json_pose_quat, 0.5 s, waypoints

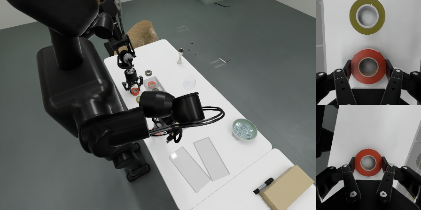R 237 -117 16, -6 25 -97, 97 26 1, 59. L 247 216 16, 0 -18 -98, -100 1 0, 60. Camera 49 -468 846, 28 50 -82, 88 -48 0
{"right": {"position": [0.237, -0.117, 0.016], "rotation": [0.101, -0.604, -0.786, -0.081], "gripper": 0.059}, "left": {"position": [0.247, 0.216, 0.016], "rotation": [0.063, 0.701, -0.707, 0.064], "gripper": 0.060}}

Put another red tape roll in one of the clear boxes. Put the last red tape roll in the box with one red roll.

{"right": {"position": [0.236, -0.118, 0.033], "rotation": [0.102, -0.603, -0.787, -0.081], "gripper": 0.019}, "left": {"position": [0.247, 0.216, 0.030], "rotation": [0.062, 0.702, -0.707, 0.063], "gripper": 0.019}}
